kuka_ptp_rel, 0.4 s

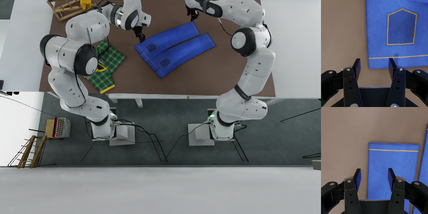R joints -12 43 41 -77 -29 109 97, 686 -192 80, 0 -3 -100, -90 -43 2, 50. L joints -18 8 -13 -120 1 128 29, 510 160 80, -1 -1 -100, -83 -55 1, 50. Camera -237 15 1139, 25 0 -97, 1 -100 0

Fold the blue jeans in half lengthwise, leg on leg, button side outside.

R: PTP_REL {A1 0.30, A2 1.35, A3 -1.46, A4 -2.17, A5 -0.34, A6 3.92, A7 0.47}
R: GRIP(50.6)
L: PTP_REL {A1 -0.09, A2 2.48, A3 0.19, A4 -1.10, A5 0.88, A6 3.41, A7 -0.32}
L: GRIP(50.5)
